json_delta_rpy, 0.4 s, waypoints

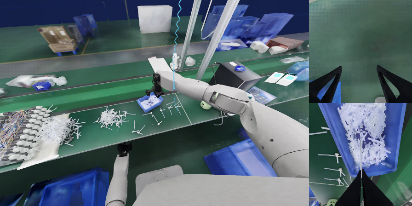R 688 -91 86, -1 0 -100, 98 20 -1, 3. L 461 294 -320, 64 8 -76, -7 -98 -17, 89. Base. Head -12 53. Camera 169 47 710, 59 -12 -80, -20 -98 0

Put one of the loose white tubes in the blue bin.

{"right": {"position": {"x": 7.2, "y": 23.0, "z": -5.2}, "grip": 0.00}, "left": {"position": {"x": -0.3, "y": 0.1, "z": -0.4}, "rotation": {"roll": 0.2, "pitch": -0.3, "yaw": 0.1}}, "base": {"forward": -0.2, "left": -0.2, "turn_left": 0.1}, "head": {"pan": 0.0, "tilt": 0.2}}
